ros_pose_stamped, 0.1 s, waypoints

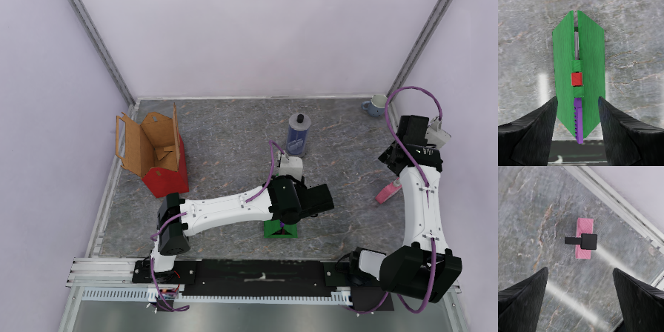R 266 -425 214, 39 -54 -75, -79 -61 1, 72. L 185 -71 190, 70 0 -71, -3 -100 -2, 44. Camera -153 -5 970, 50 4 -87, 2 -100 -4
right_pose: {position: {x: 0.2656, y: -0.4254, z: 0.2141}, orientation: {x: 0.839, y: -0.412, z: 0.316, w: 0.164}}
right_gripper: {position: 0.0724}
left_pose: {position: {x: 0.1855, y: -0.0713, z: 0.1897}, orientation: {x: -0.925, y: 0.017, z: -0.380, w: 0.005}}
left_gripper: {position: 0.0439}

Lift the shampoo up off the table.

right_pose: {position: {x: 0.2732, y: -0.4336, z: 0.2225}, orientation: {x: 0.827, y: -0.419, z: 0.332, w: 0.176}}
right_gripper: {position: 0.0736}
left_pose: {position: {x: 0.1853, y: -0.0706, z: 0.1896}, orientation: {x: -0.926, y: 0.016, z: -0.377, w: 0.005}}
left_gripper: {position: 0.0429}
